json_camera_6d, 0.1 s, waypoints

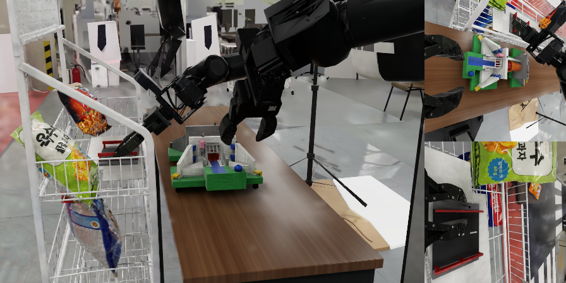R -256 32 1240, -76 64 11, -11 -29 95, 30. L 66 -2 969, -13 55 83, 98 -6 19, 56. Camera 438, 0 -96 -29
{"right": {"position": [-0.256, 0.032, 1.240], "rotation": [-0.642, -0.709, -0.292, -0.113, -0.289, 0.951], "gripper": 0.030}, "left": {"position": [0.066, -0.002, 0.969], "rotation": [-0.150, -0.833, 0.532, 0.980, -0.056, 0.189], "gripper": 0.056}}

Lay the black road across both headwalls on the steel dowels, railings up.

{"right": {"position": [-0.255, 0.035, 1.239], "rotation": [-0.642, -0.709, -0.292, -0.117, -0.286, 0.951], "gripper": 0.000}, "left": {"position": [0.066, -0.002, 0.969], "rotation": [-0.144, -0.837, 0.528, 0.982, -0.055, 0.180], "gripper": 0.056}}
